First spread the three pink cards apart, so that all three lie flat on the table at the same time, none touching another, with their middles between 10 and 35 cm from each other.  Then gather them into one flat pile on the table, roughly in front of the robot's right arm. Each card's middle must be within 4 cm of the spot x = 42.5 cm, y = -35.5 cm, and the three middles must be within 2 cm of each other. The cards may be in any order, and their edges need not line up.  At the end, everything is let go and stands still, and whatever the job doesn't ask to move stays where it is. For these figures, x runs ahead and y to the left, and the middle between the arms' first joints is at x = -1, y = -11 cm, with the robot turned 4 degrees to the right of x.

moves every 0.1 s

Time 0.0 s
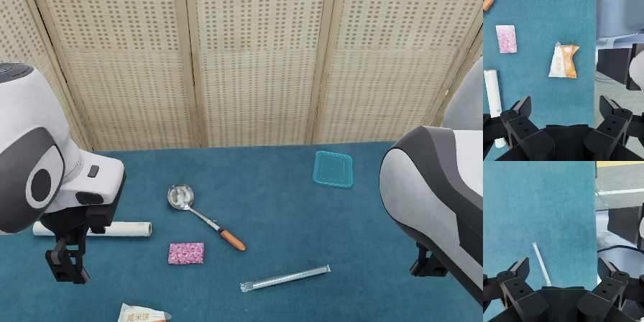C545 R564629329499600503494503400085e559548208 L437636329501600496499496400085e435548214

R491504504
R482509508
R473514513
R471516515
R471515515500499500500
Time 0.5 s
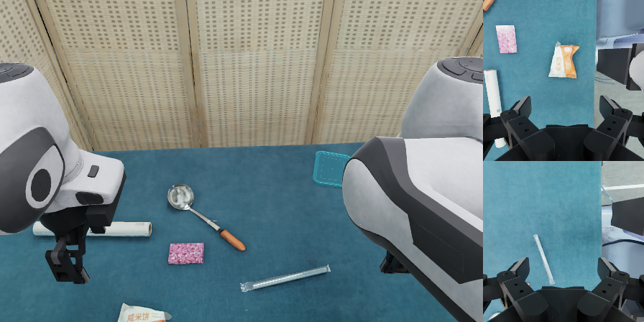C545 R553634333499600503494503400085e559546214 L437636329501600496499496400085e435548214

R471515514
R471515514
R471515515499499500500
R471515515
R471516515
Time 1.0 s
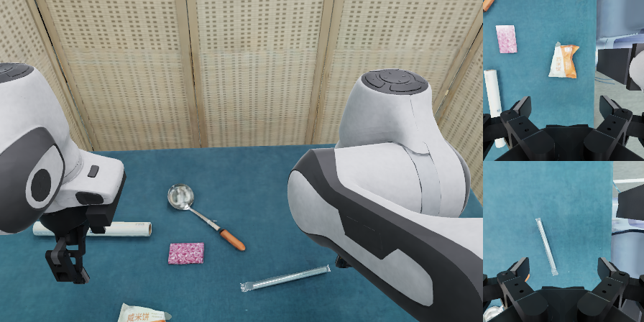C545 R538642340500600502496502400085e558542226 L437636329501600496499496400085e435548214

R471516514
R471516514
R471516514499499500500
R472516514
R471516515
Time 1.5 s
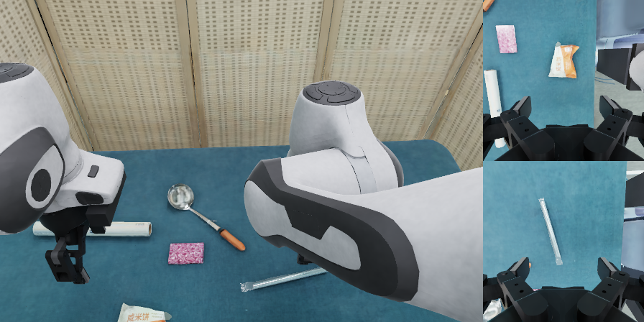C545 R524650346499600502497502400085e556540240 L437636329501600496499496400085e435548214

R471516515
R472517514
R473518514500499500500
R473517514
R472517514
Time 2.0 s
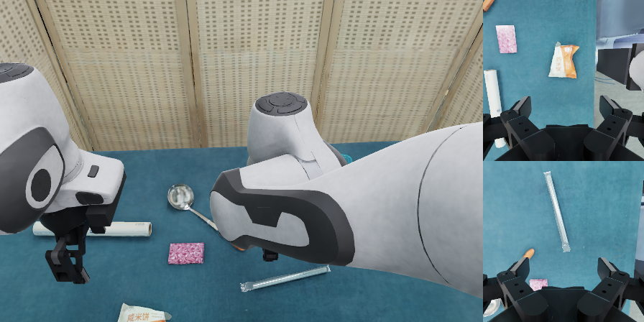C545 R509659352499600502498502400085e553541255 L437636329501600496499496400085e435548214

R472518514500499499500
R472518514
R473519515
R473518515499499500500
R473519514
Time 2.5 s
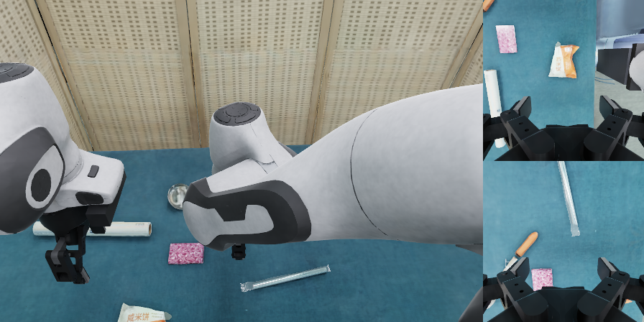C545 R495668358499600501500501400085e549545271 L437636329501600496499496400085e435548214

R473519514
R473520513
R473520513
R474521514500499499500
R475521514
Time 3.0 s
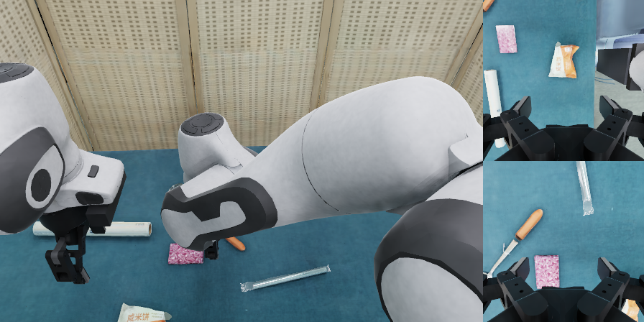C545 R481678364500600500501501400085e544553285 L437636329501600496499496400085e435548214

R476522513
R476522513500499500500
R477523513
R477525513
R480525511
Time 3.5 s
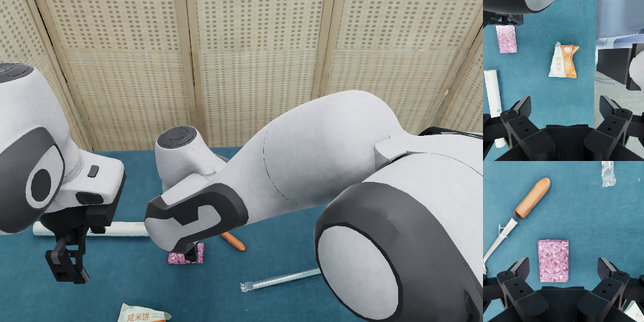C545 R469690369499600500502500400085e537563296 L437636329501600496499496400085e435548214

R483521509500499499500
R489515507
R493512506
R495512504
R495512503
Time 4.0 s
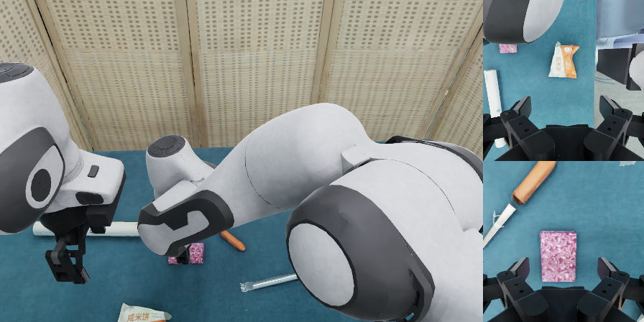C545 R464698372500600500502500400085e533570301 L437636329501600496499496400085e435548214

R495510502
R497508502
R499507502
R499508502
R498507501
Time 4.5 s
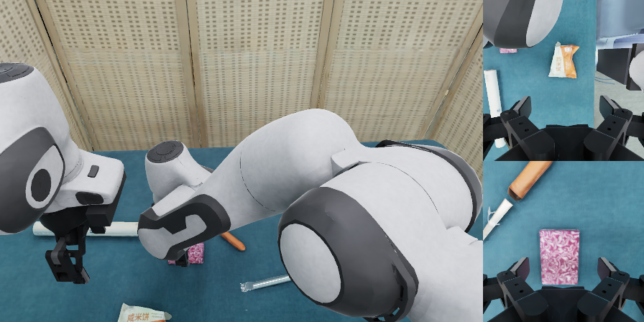C545 R463701372500600500502500400085e532572303 L437636329501600496499496400085e435548214

R498506501
R499505501
R500503501
R500502501
hold
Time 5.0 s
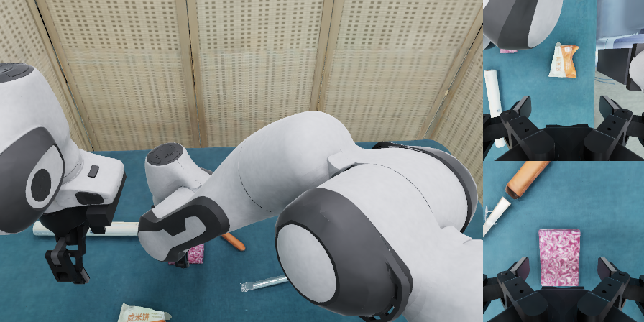C545 R463703372500600500502500400085e531573303 L437636329501600496499496400085e435548214

hold
R499506503500499500492
R499510504500499500492
R499512505500500500494
R500509503500500500491
R499506501500500500491
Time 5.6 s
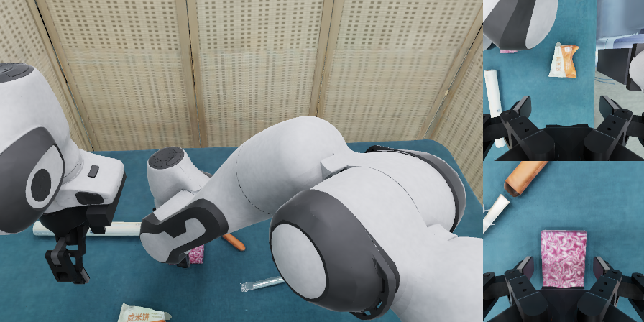C545 R463707374500600500503500400071e530576305 L437636329501600496499496400085e435548214

R500507500500500500494
R500506501
R500504501
R499501501
R499502500
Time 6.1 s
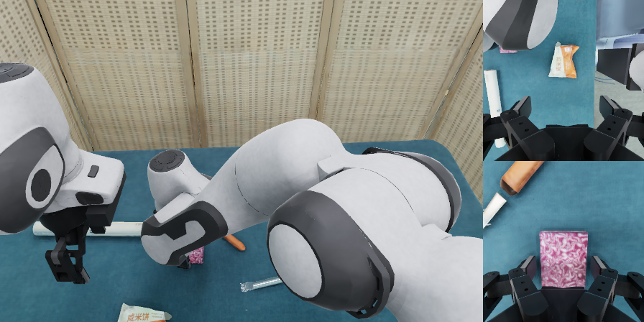C545 R463709374500600500503500400068e530577306 L437636329501600496499496400085e435548214

R500503500
R500503500
R500503501
R500503501
R500503501
R500503501
R500503501
R500503501
R500503501
R500503501
R500503501
R500503501
R500503501
R500503501
R500503501
R500503501
R500497501
R500492501
R500492500
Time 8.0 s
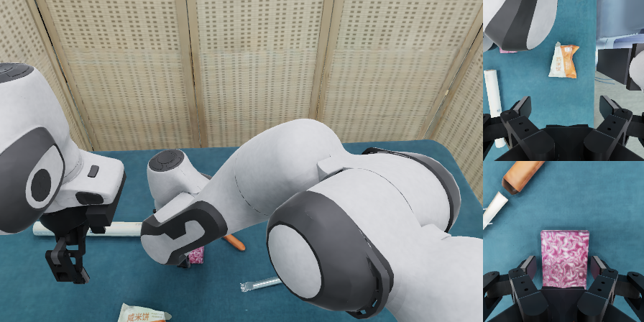C545 R463708374500600500503500400068e530577306 L437636329501600496499496400085e435548214

R501494499
R501499498
hold
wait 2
R500499499500500500492
R499500499500500500492
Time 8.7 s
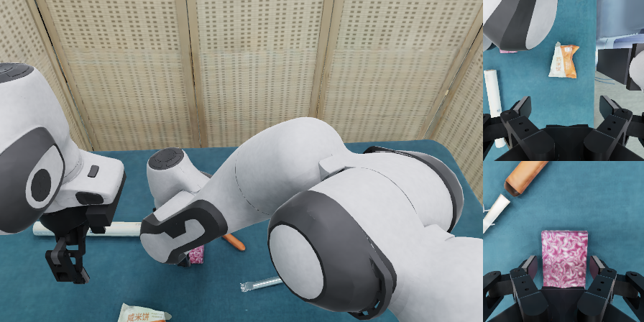C545 R463707374500600500503500400063e530577305 L437636329501600496499496400085e435548214

R499500499500500500488
R499499499500500500494
R500499499500500500484
R500500499500500500489
R500500500500500500490
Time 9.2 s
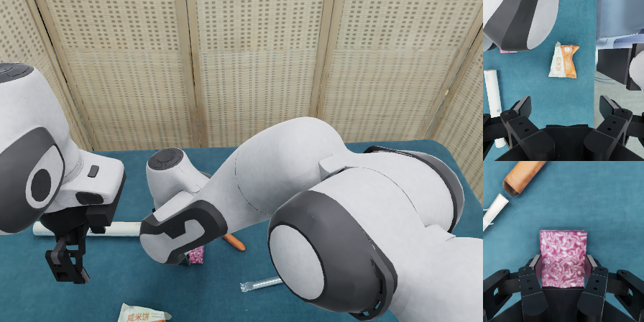C545 R463707374500600500503500400052e530576305 L437636329501600496499496400085e435548214

R500500501500500500490
R500500500500500500490
hold
R502492496
R504484492
R510481483
R515484476
R517493472
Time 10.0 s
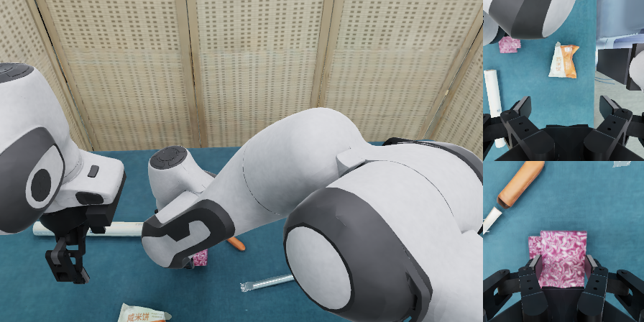C545 R467700367501600500503500400052e533568300 L437636329501600496499496400085e435548214

R516496472
R515499472
R516501472
R515504475
R512505479
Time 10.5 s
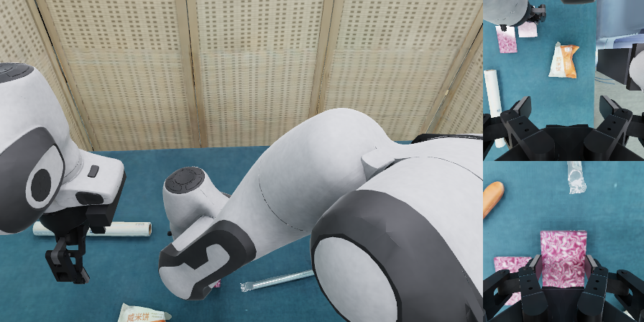C545 R475701354500600500503500400052e537561293 L437636329501600496499496400085e435548214

R508504486
R506505490
R506506492
R505507493
R504505495
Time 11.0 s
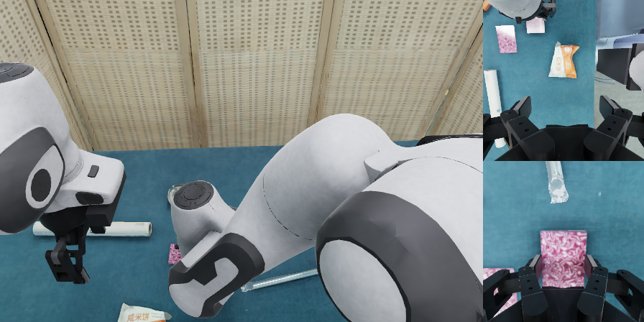C545 R478704348500600499503499400052e537560292 L437636329501600496499496400085e435548214

R502504497
R502506498
R501507498
R501506499
R500504500
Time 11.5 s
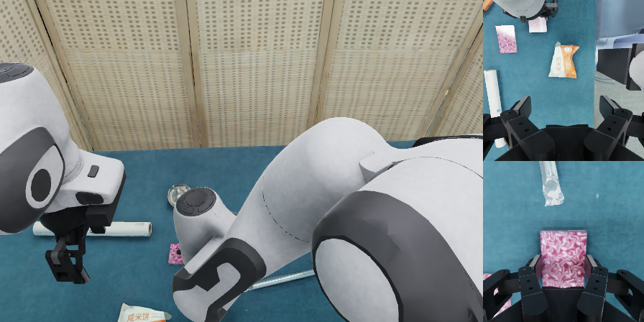C545 R479706347500600500503500400052e537560293 L437636329501600496499496400085e435548214

R500503500
R500503500
R500502501
hold
hold
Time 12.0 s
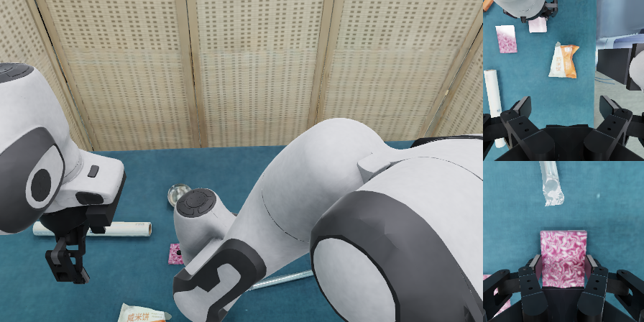C545 R479707347500600500503500400052e537561293 L437636329501600496499496400085e435548214

hold
hold
R500501500500500500516
R500500500500500500516
R497492504500500500515
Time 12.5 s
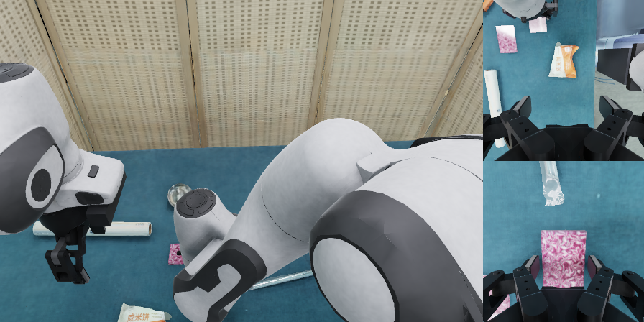C545 R479707348500600500503500400065e536561293 L437636329501600496499496400085e435548214

R495484508500500500507
R490481516
R488484521
R485492525
R484497526
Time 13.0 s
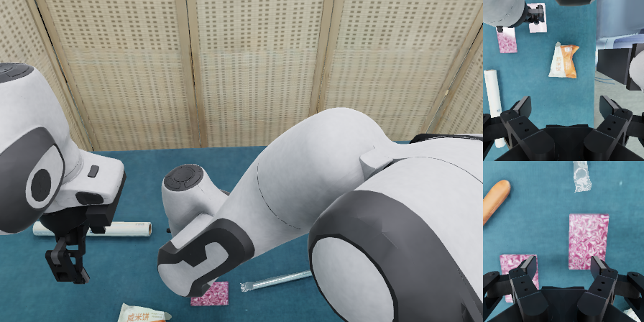C545 R473700358500600501503501400068e536562294 L437636329501600496499496400085e435548214

R483500526
R484501526
R486505524
R488506520
R491506514
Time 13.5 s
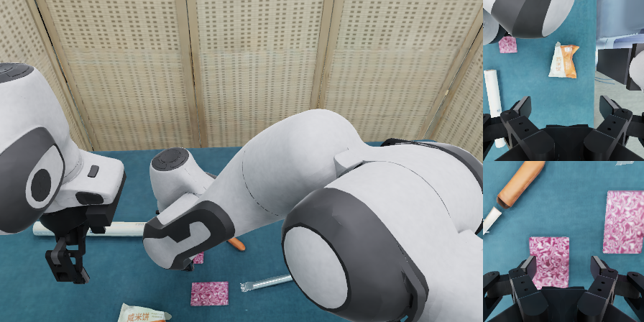C545 R466702369500600500503500400068e532570301 L437636329501600496499496400085e435548214

R493505510
R495505508
R496506507
R497505506
R498505504
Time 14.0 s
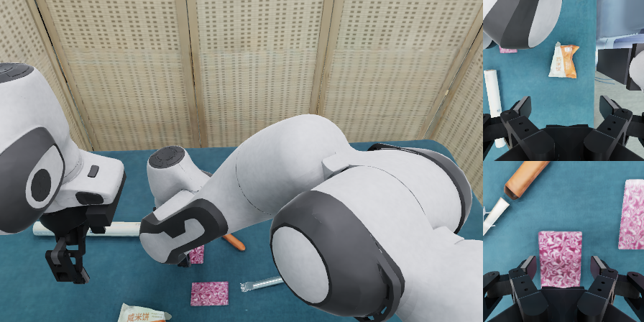C545 R463705373500600500503500400068e530574304 L437636329501600496499496400085e435548214

R498505503
R498507502
R499504502
R499502501
R500501501
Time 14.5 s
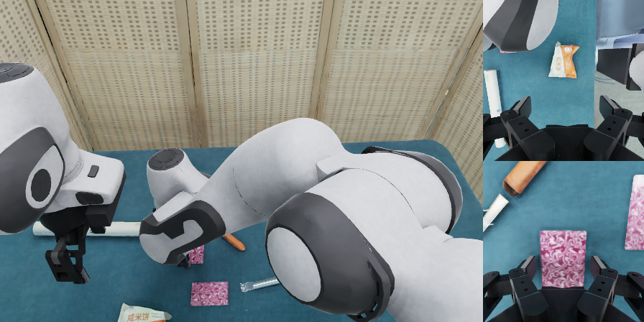C545 R463707374500600500503500400068e529576305 L437636329501600496499496400085e435548214

hold
hold
hold
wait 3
R500500500500500500493
R500500500500500500493
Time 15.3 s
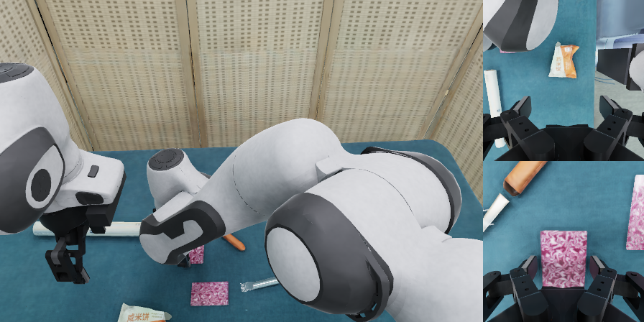C545 R463708374500600500503500400063e529577305 L437636329501600496499496400085e435548214

R500500500500500500488
R499500500500500500494
R499500500500500500484
R499500500500500500489
R500501500499500500490
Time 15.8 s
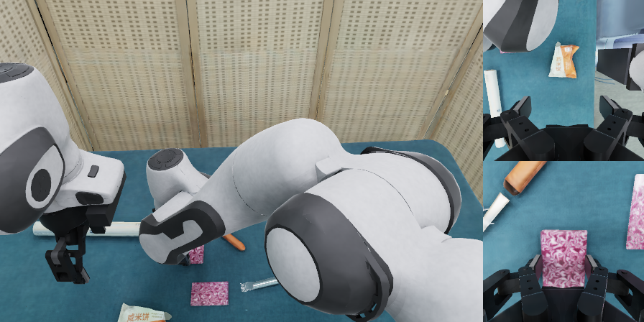C545 R463707374500600500503500400052e529576305 L437636329501600496499496400085e435548214

R500501500500500500490
R500501500500500500490
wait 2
R503491500
R506481500
R516473500
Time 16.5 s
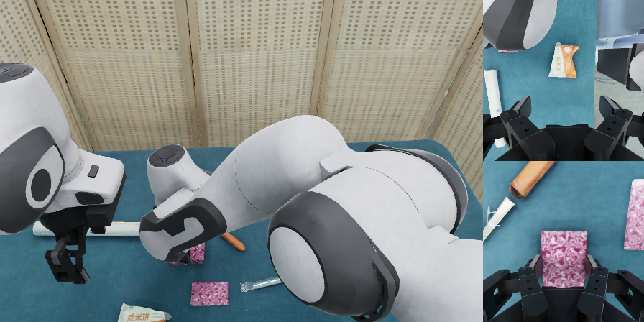C545 R464703375500600501503501400052e531574304 L437636329501600496499496400085e435548214

R523471499
R529480499
R530485500
R531488500
R532489500
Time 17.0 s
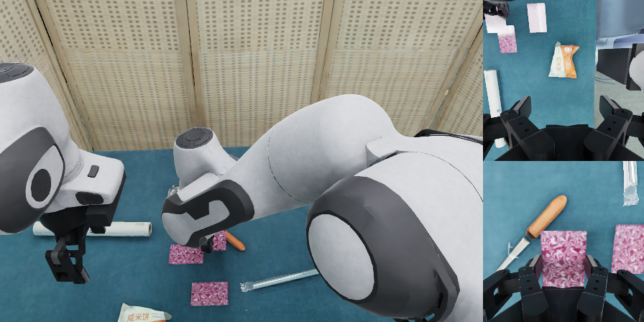C545 R479695376501600500503500400052e539565299 L437636329501600496499496400085e435548214

R533492500
R533495500
R532497500
R533498500
R533500501
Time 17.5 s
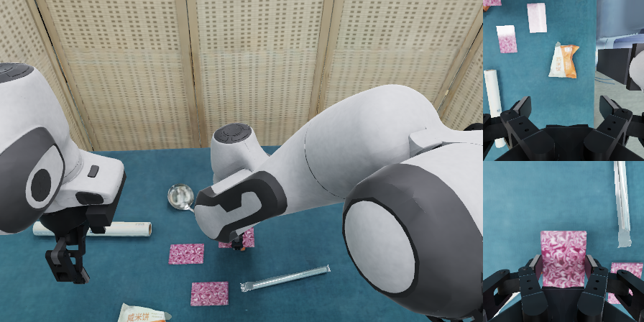C545 R497694377501600500503500400052e545561297 L437636329501600496499496400085e435548214

R533502501
R532505501
R531507500
R527510501
R522511501
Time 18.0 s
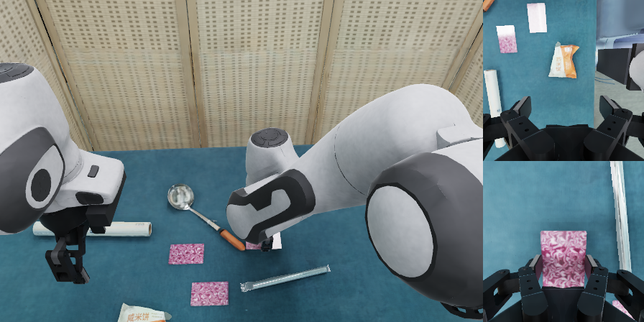C545 R512698378500600500503500400052e550560297 L437636329501600496499496400085e435548214

R514509501
R509509501
R507508501
R507509501
R506507501
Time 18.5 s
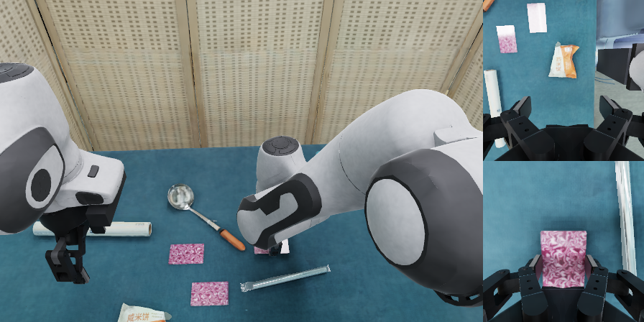C545 R517704378500600500503500400052e552562300 L437636329501600496499496400085e435548214

R504505501
R502504501
R502506501
R502505501
R501503501
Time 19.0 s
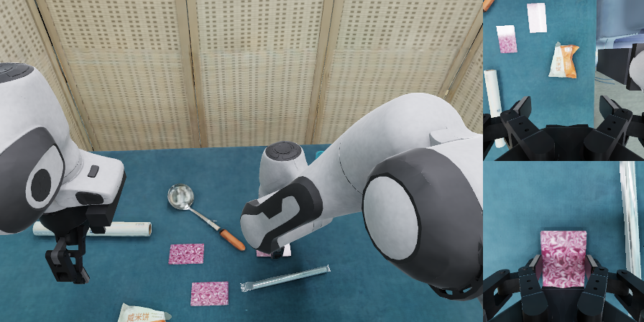C545 R518707378500600500503500400052e552564302 L437636329501600496499496400085e435548214

R500501502
hold
hold
R500499501500500500516
R500499501500500500516
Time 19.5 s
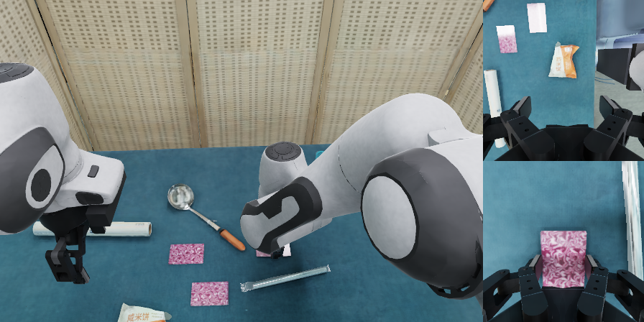C545 R518707378500600500503500400053e552564302 L437636329501600496499496400085e435548214

R500499500500500500515
R500499500500500500513
hold
hold
hold
R497490499
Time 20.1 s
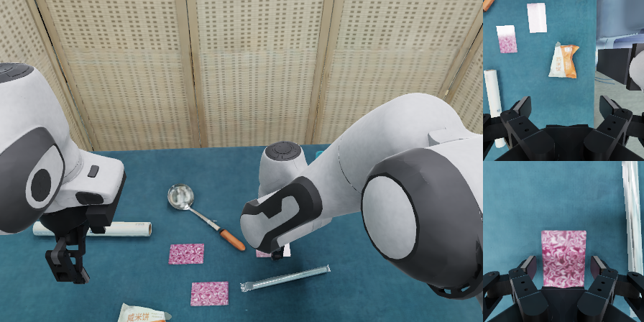C545 R518707378500600500503500400068e552564301 L437636329501600496499496400085e435548214

R494481499
R484474498
R477476497
R471484497
R470488499
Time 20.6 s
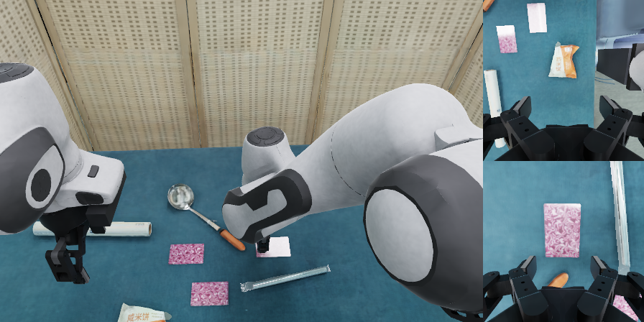C545 R508696377500600500503500400068e549560296 L437636329501600496499496400085e435548214

R469491499
R467493499
R466497498
R466499499
R467502500
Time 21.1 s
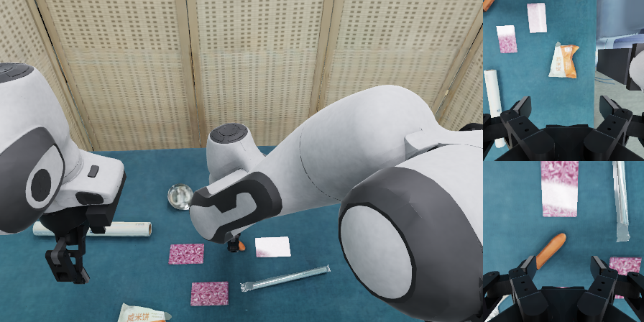C545 R491693376500600500503500400068e543561297 L437636329501600496499496400085e435548214

R467502500
R467505500
R467507500
R468510500
R469512500
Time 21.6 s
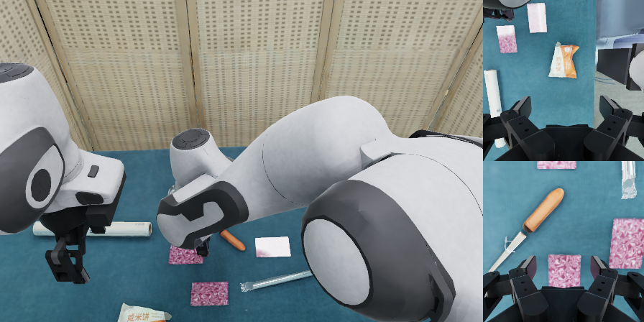C545 R474696374500600500503500400068e536566299 L437636329501600496499496400085e435548214

R474514501
R479514502
R486512502
R490511501
R493511501
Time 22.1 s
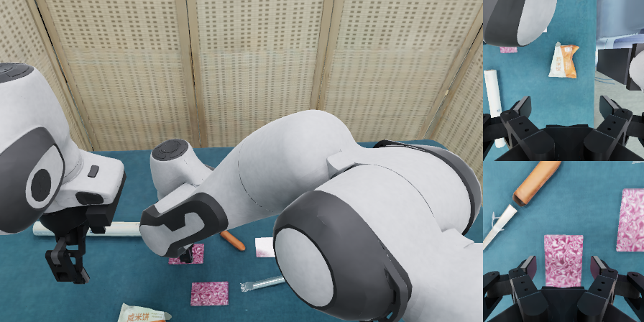C545 R465702374500600500503500400068e531572302 L437636329501600496499496400085e435548214

R494511501
R495509502
R496507502
R498507502
R498509501
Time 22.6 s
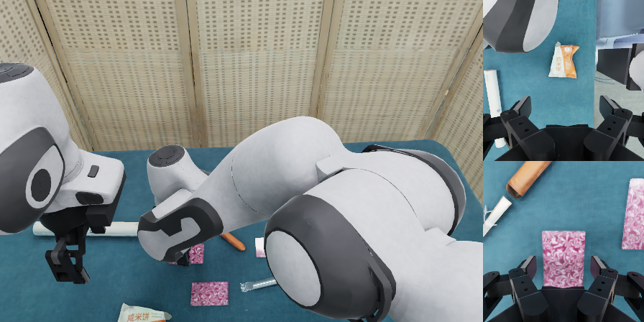C545 R463706374500600500503500400068e529575304 L437636329501600496499496400085e435548214

R498507501
R498505501
R500503501
R500503501
R500503501
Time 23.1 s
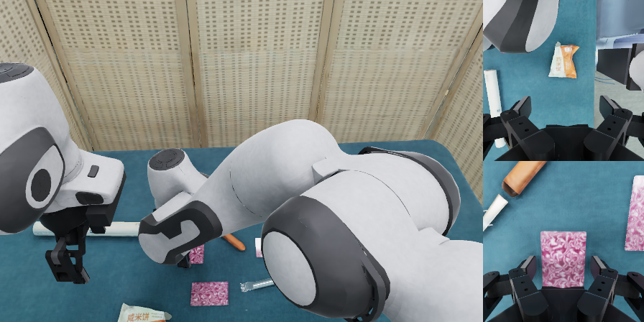C545 R463708374500600500503500400068e528576304 L437636329501600496499496400085e435548214

R499502501
hold
hold
hold
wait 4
R500500500500500500493
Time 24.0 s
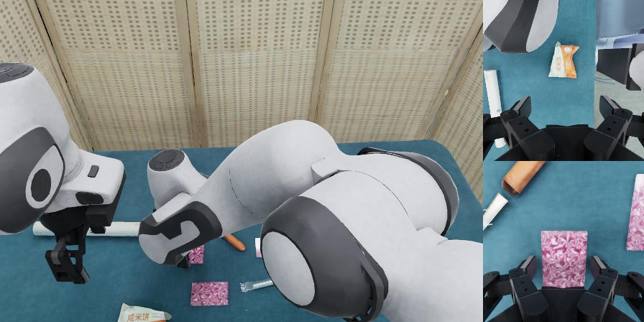C545 R463708374500600500503500400067e528577304 L437636329501600496499496400085e435548214

R500500500500500500493
R500500500500500500489
R500500500500500500494
R500500500500500500484
R500501500500500500488
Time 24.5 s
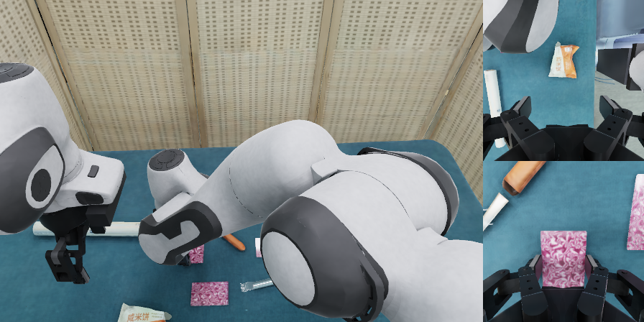C545 R463708374500600500503500400052e529576304 L437636329501600496499496400085e435548214

R500501500500500500490
R500501499500500500490
R500501500500500500490
hold
R504491498
R509482497
R520475494
R528475491
R532483489
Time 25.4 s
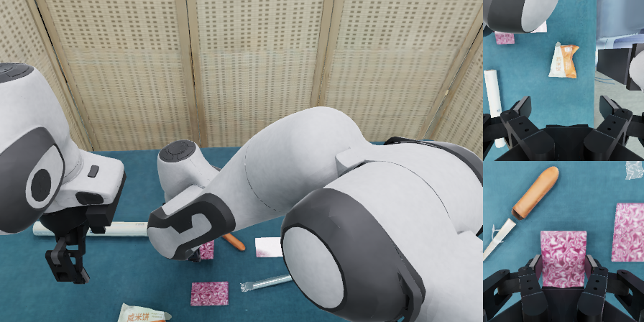C545 R471700372501600500503500400052e533569300 L437636329501600496499496400085e435548214

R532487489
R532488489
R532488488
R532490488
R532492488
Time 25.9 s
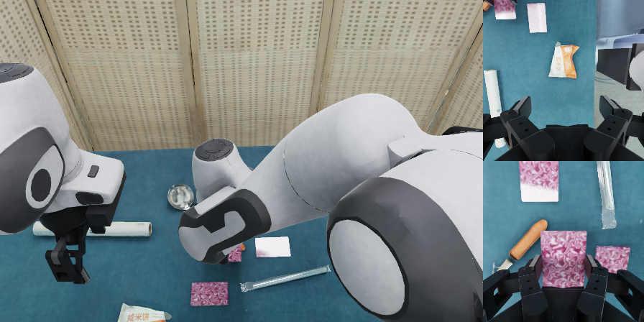C545 R488696368501600500503500400052e541560294 L437636329501600496499496400085e435548214

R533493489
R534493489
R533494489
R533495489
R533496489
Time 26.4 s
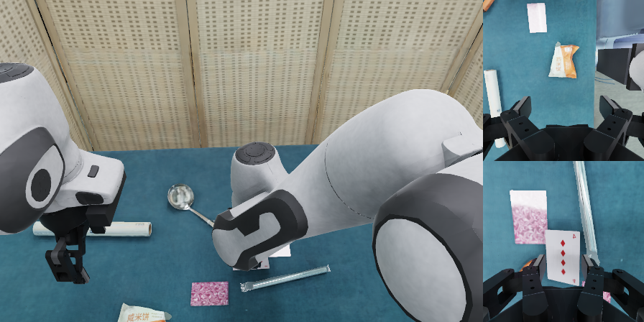C545 R506694363500600500503500400044e548554288 L437636329501600496499496400085e435548214

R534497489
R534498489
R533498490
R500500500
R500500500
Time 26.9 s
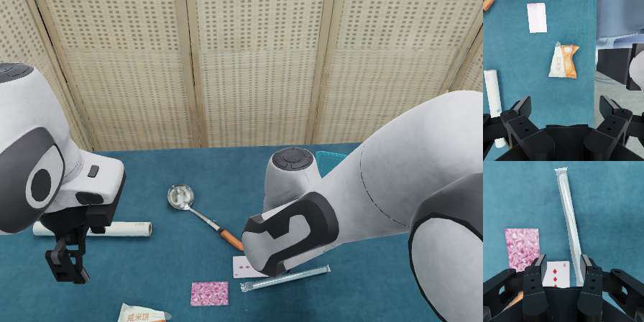C545 R518694361500600500503500400043e552551284 L437636329501600496499496400085e435548214

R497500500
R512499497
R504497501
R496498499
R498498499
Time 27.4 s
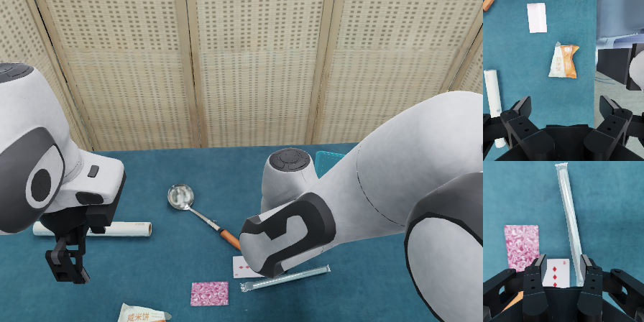C545 R518695360500600500503500400043e552551285 L437636329501600496499496400085e435548214

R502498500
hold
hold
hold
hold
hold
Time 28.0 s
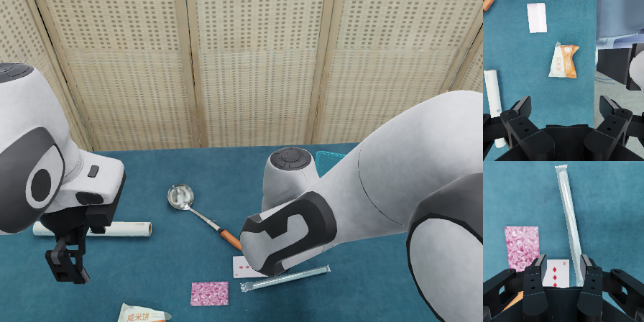C545 R519694360500600500503500400043e552551284 L437636329501600496499496400085e435547215

R500497500500500503525 L508506504500500500479
R500495500500500506525 L515511509500500500479
R503490500500500511522 L523518514501499500482
R503487499500500514513 L524519516501499500492
R503486499500500516500 L525519515
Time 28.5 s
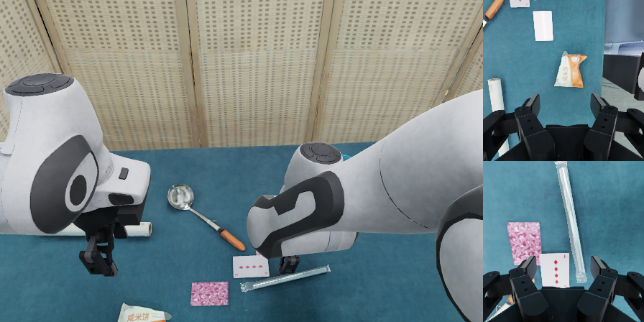C545 R520690361484599500502500400068e556549281 L445642335501600497500497400064e435544222

R502486498500500516500 L525519515
R501487498500500516500 L525520516
R501485499500499516500 L524520516
R501485500500499516500 L524520515501499500500
R501485500500500516500 L524520515
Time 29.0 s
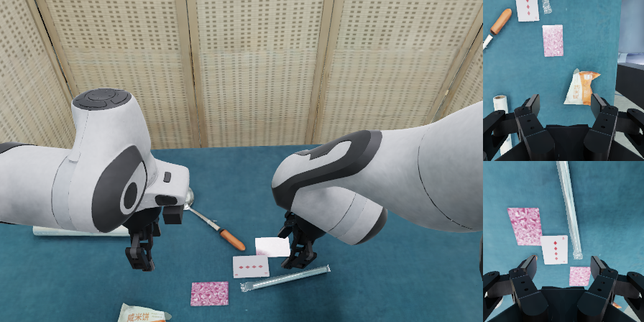C545 R521683360457590498503500400068e561547277 L457653342501600497500497400064e437541237

R503486500500500516500 L524520514
R503486499500500516500 L524521515
R502485501500500516500 L524521515501499500500
R502486501501500516500 L523521515
R503486500500500516500 L522522514
